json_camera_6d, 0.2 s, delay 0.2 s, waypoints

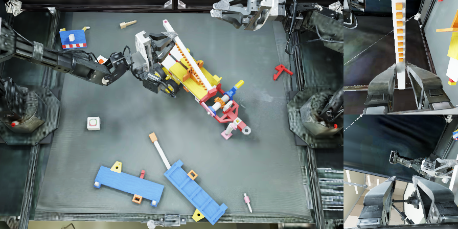R 103 -238 731, -99 -10 -1, -2 9 100, 31. L 5 -214 902, 87 -46 20, 1 42 91, 16. Camera 993, 0 -35 -93
{"right": {"position": [0.103, -0.238, 0.731], "rotation": [0.099, -0.991, 0.087, -0.019, 0.086, 0.996], "gripper": 0.031}, "left": {"position": [0.005, -0.214, 0.902], "rotation": [0.495, 0.787, -0.368, 0.014, 0.416, 0.909], "gripper": 0.016}}

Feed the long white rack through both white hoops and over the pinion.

{"right": {"position": [0.103, -0.202, 0.770], "rotation": [0.234, -0.955, 0.182, 0.020, 0.192, 0.981], "gripper": 0.032}, "left": {"position": [0.005, -0.214, 0.902], "rotation": [0.499, 0.784, -0.369, 0.017, 0.417, 0.909], "gripper": 0.000}}
